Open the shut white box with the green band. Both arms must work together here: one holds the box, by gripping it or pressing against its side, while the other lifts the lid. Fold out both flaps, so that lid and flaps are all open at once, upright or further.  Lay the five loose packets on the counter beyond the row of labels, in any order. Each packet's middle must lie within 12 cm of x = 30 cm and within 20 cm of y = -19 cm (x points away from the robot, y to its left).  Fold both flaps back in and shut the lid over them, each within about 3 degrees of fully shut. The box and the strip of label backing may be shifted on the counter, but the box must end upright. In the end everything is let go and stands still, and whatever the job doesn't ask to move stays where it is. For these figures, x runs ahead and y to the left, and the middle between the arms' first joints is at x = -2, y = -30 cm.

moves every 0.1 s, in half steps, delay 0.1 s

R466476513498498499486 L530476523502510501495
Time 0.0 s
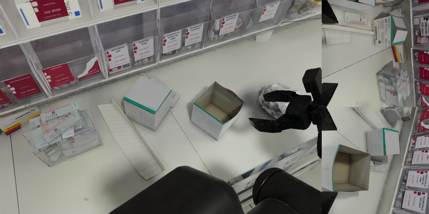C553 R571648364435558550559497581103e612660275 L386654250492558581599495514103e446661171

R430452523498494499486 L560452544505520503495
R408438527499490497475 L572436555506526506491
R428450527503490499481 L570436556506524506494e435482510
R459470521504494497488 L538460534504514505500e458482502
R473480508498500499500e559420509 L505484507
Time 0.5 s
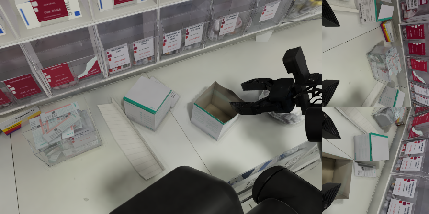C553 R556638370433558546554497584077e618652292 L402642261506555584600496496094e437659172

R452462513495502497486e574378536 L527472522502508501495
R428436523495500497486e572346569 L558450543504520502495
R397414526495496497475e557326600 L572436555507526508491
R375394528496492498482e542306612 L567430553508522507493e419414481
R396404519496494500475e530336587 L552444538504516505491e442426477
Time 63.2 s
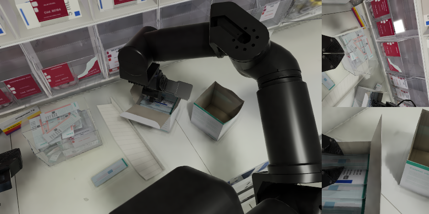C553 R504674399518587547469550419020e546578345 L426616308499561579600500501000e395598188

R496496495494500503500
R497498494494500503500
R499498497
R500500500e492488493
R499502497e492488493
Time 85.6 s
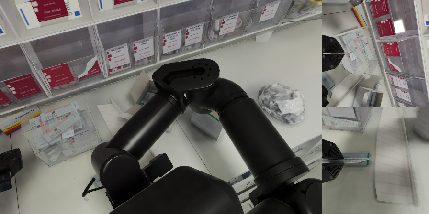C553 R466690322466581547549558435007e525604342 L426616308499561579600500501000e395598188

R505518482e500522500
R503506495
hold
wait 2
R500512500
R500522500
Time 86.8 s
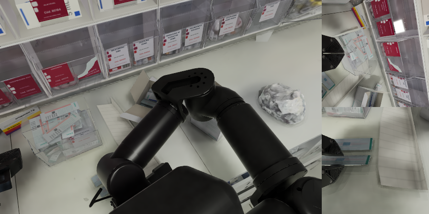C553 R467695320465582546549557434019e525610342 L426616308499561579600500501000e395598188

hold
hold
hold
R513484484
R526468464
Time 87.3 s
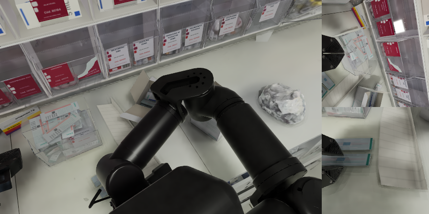C553 R468694319466582546549557434020e525607342 L426616308499561579600500501000e395598188

R524448490499512502500
R516434525497526501500
R511424547497534501500e524414506
R509422550499534502500e526410503
R511420554499534502500
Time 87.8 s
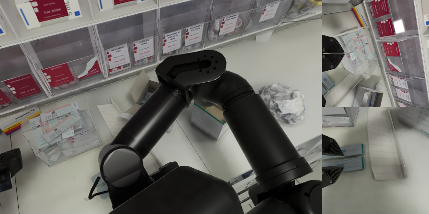C553 R474679322477584549534554423020e529594343 L426616308499561579600500501000e395598188

R514424553497536501500
R513424555498536504500
R514424558498536504500
R517424561497536501500e537430486
R519424565498534499500e533430481
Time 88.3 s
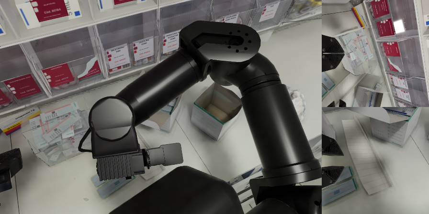C553 R479661335494587549508550413020e537578342 L426616308499561579600500501000e395598188

R522420569500534500500
R524424568497536501500
R525424571497536501500
R524426572497536501500
R525426575499536502500
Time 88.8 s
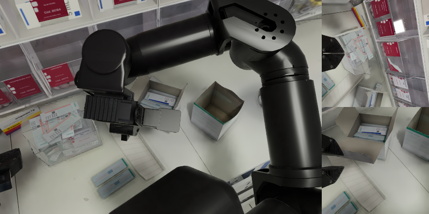C553 R485643351509589545481546413020e543565338 L426616308499561579600500501000e395598188

R529426577498536499500e500458470
R517454548500522500500e495470477
R505482521504508500500
hold
hold
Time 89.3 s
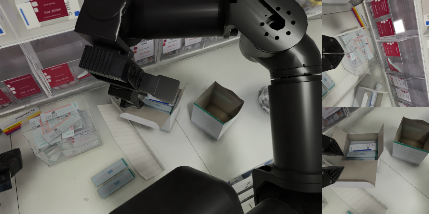C553 R489633360516589543467546417020e544560334 L426616308499561579600500501000e395598188

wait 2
R501504503e500502500
R500512512e501504503
R502526522499502502500e499508506
R506538535e501512510
R509548546501502503500e502516513
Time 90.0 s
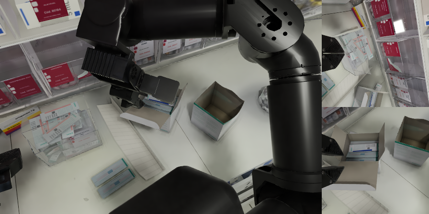C553 R489638365516589543467546418020e544561335 L426616308499561579600500501000e395598188

R514556553501504503500e503520515
R519560558e503522515
R523562563e502524517
R526560564e503524515
R531558565e505524516
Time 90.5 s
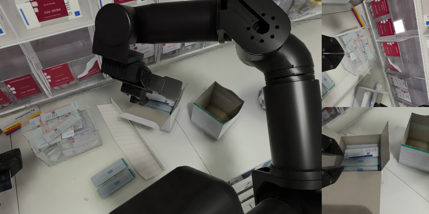C553 R493652381515589544465546418020e544566338 L426616308499561579600500501000e395598188

R533554561498500499500e506524515
R536548556496500498500e506522515
R533540548497500496500e503520511
R531532540e502516508
R524526527497498496500e503512506
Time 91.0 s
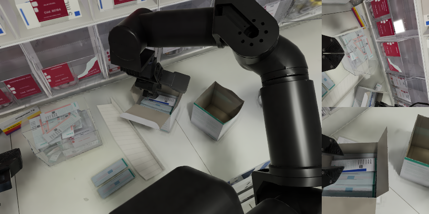C553 R501663394516589543467546417020e545571341 L426616308499561579600500501000e395598188

R515516518e502508505
R506508506e501504503
R504502502
hold
hold
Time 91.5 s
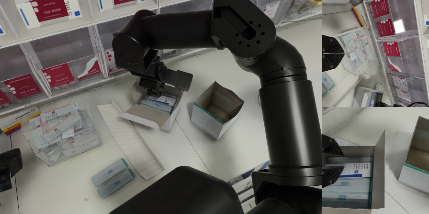C553 R502665397516589542468546417020e545572342 L426616308499561579600500501000e395598188

hold
R501510494495502502500
R500520487488504505500
R497524485488502505500
R496522486491500504500
R494514490e497494496
R495514493496500503500e494492494
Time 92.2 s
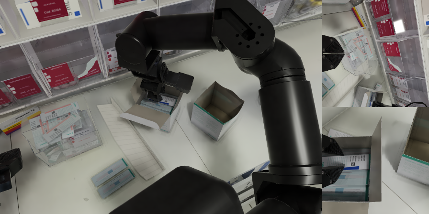C553 R502670394514593534465537414020e546574343 L426616308499561579600500501000e395598188

R498514495496500503500
R498516495495500502500
R499516497
R497516496
R496514498
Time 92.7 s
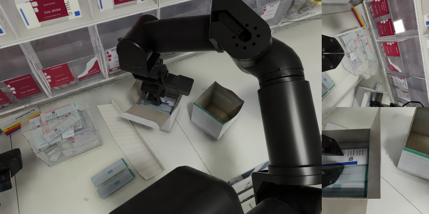C553 R502674393513594532465535413020e545575343 L426616308499561579600500501000e395598188

R497510496
R498508499
R500510500
R500508500
R501504503503500499500
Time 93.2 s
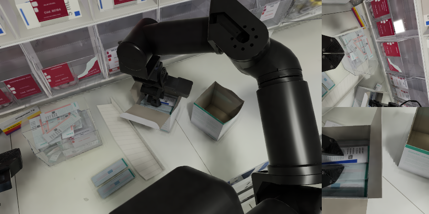C553 R502675393513594532465535413020e545575343 L426616308499561579600500501000e395598188

R502504505
R504504505504500497500
R503502504e494492494
R501502503504500497500e494492494
R501500503505500498500
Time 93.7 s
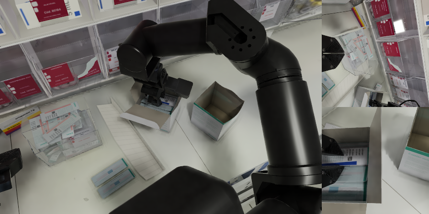C553 R502676394515593535465538414020e544575343 L426616308499561579600500501000e395598188

R502500505
R503498504503498499500
R502498505505500498500
R500498504
R501500503504500497500
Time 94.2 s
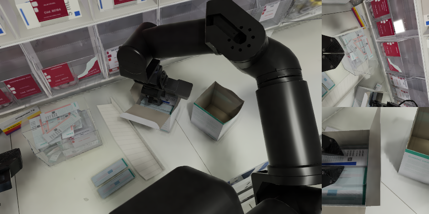C553 R503676396516591538465541416020e544575343 L426616308499561579600500501000e395598188

R500500504
R498500504503498499500
R500500504
R502500505503500499500
R502498505505500498500
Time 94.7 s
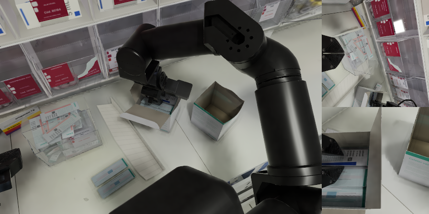C553 R503676397517590540466544417020e543575343 L426616308499561579600500501000e395598188

R502500505
hold
hold
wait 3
R499504502
R501506503
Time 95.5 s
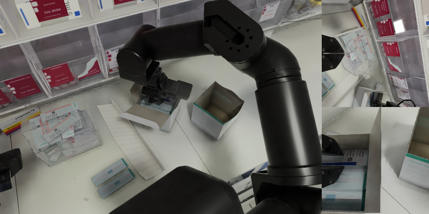C553 R504676398517589542467545417020e543575343 L426616308499561579600500501000e395598188

R502508505
R502508508
R504504509
R504502509
R503502506
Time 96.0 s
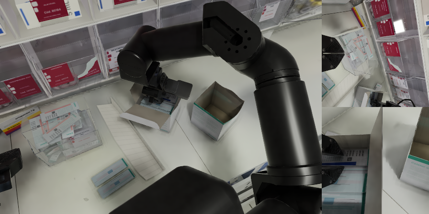C553 R504677399517589542467546417020e543576343 L426616308499561579600500501000e395598188

R504496505506500497500
R505492503515500494500
R503486504518500492500e500502500
R503482506518500492500e497502501
R500488504509500496500
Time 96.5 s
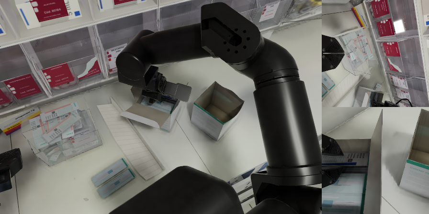C553 R505674401521582553469557424020e543576343 L426616308499561579600500501000e395598188

R500490504
R502492505
R503494504
R502496501
hold
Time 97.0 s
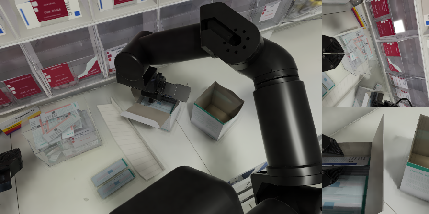C553 R505673401522582553470558424020e543576343 L426616308499561579600500501000e395598188

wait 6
R499506497496500503500
R500512496491502504500
R498514495488502505500
R496510495488502505500
R495500493487500507500
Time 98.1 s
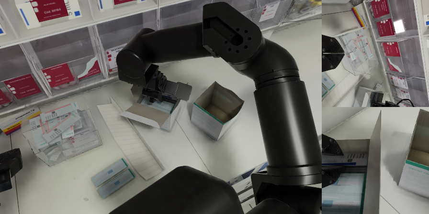C553 R505675400520586547467551420020e544576343 L426616308499561579600500501000e395598188

R493492492487500507500
R491488488487500507500
R486488483490500506500
R490492490493500505500
R491498488494500503500
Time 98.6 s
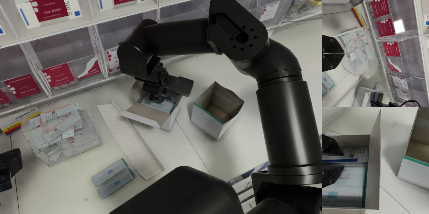C553 R504674397516591538466541415020e545576344 L426616308499561579600500501000e395598188

R492500489494500503500
R492502486494500503500
R494506494
R496510495
R496508498
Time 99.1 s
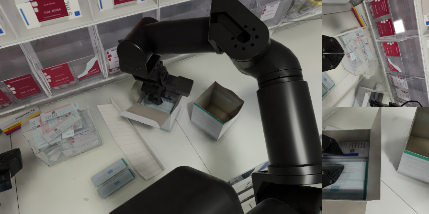C553 R503674394515593535465537414020e545576344 L426616308499561579600500501000e395598188

R498508499
R498510499e495496497
R501508503e495494497
R503504506
R503504506
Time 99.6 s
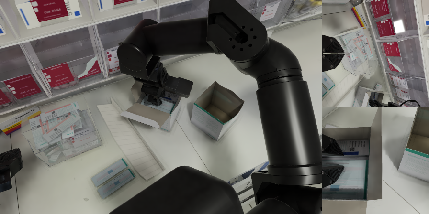C553 R503675395514593535465537414020e544575343 L426616308499561579600500501000e395598188

R501498503
R502492501
R499492497492500502509
R496494498485500508509
R495496497481502510507
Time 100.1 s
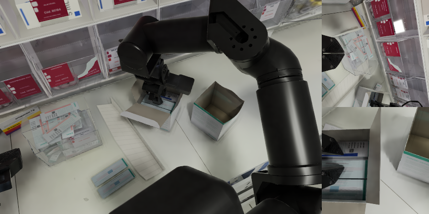C553 R503674395512595529464532412026e545575343 L426616308499561579600500501000e395598188

R496500498487502507500
R495500497487500507509
R494500494482500508508e495494497
R497498496479502509506e493494496
R501494503482500508511
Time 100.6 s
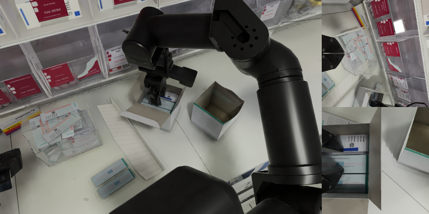C553 R502674393506599512462514408035e545576344 L426616308499561579600500501000e395598188

R497496501482500508509
R496498498479500509507
R498502499488500505500
R501502503
hold
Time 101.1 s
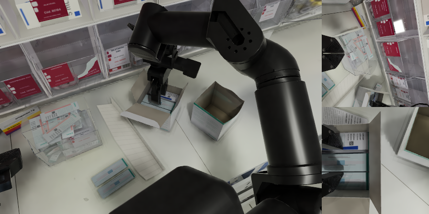C553 R502673393500600500462500408044e544577344 L426616308499561579600500501000e395598188

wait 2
R498506499
R496510498
R496510498
R496508498
R496506498
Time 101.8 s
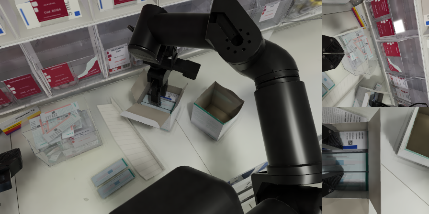C553 R502675392501600500462501408044e544577344 L426616308499561579600500501000e395598188

R496506498
R496508498
R496508498
R498506499
R498506499
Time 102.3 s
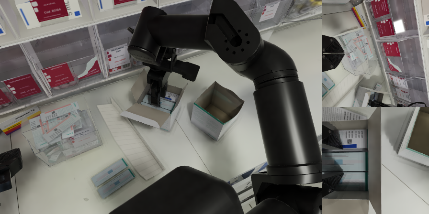C553 R502676392500600500462501408044e544578344 L426616308499561579600500501000e395598188

R498506499
R496506498
R496504498
R498504499
R497504501
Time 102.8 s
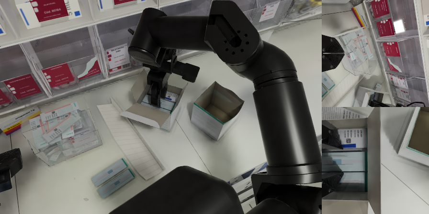C553 R502677392500600501462501408044e544579345 L426616308499561579600500501000e395598188

R498506499
R498506499
R498506499
R498508499
R498508499499500502482
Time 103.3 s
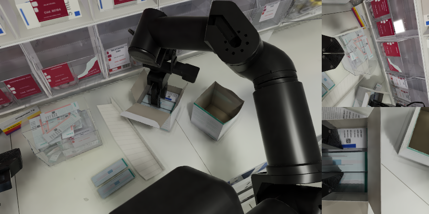C553 R502678392500600501462501408044e544579345 L426616308499561579600500501000e395598188

R496508498499500502482
R498506499500498500486e493498496
R499504497498498499491e493496496
R501506498498498499491
R499506497500500500491
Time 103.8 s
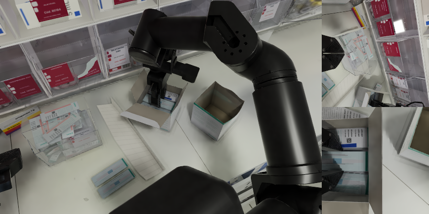C553 R501678393500600500462500407036e544578344 L426616308499561579600500501000e395598188

R499506497
R499504497
R499504497
R500506496
R500506496
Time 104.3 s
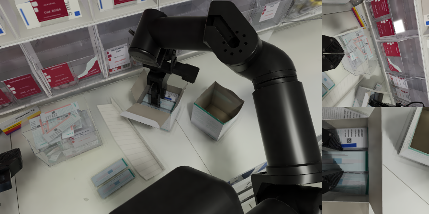C553 R501678393500600501462501408036e544578344 L426616308499561579600500501000e395598188

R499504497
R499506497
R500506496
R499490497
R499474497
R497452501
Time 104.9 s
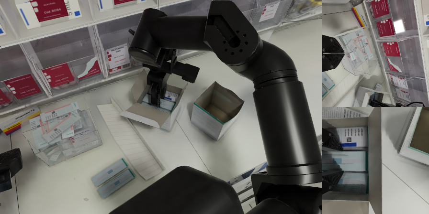C553 R501676392500600500462500407036e544577344 L426616308499561579600500501000e395598188

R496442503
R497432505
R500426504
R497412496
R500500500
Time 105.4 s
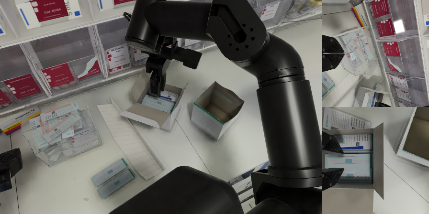C553 R501659391500600499462499407027e543571341 L426616308499561579600500501000e395598188

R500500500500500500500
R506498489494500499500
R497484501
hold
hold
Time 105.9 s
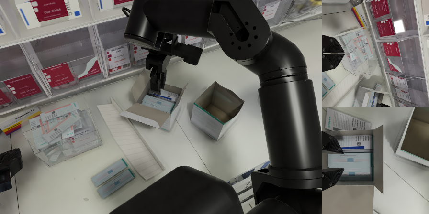C553 R501660391500600499462499407027e543569340 L426616308499561579600500501000e395598188

hold
R501510503509500496500
R503520506517500493500
R501524503517500493500
R502526501517500493500
R502528501518498492500
R503528504518498492500e493496496
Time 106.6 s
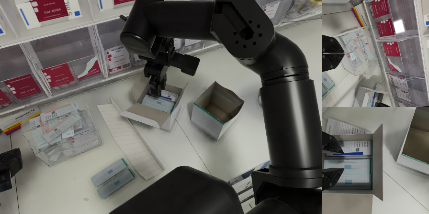C553 R502665394507598517462519409027e544570340 L426616308499561579600500501000e395598188

R500518500509500496500e491494495
R507512504510500494495
R504516509515500494495
R502516501512500495500
R502516501510500494500
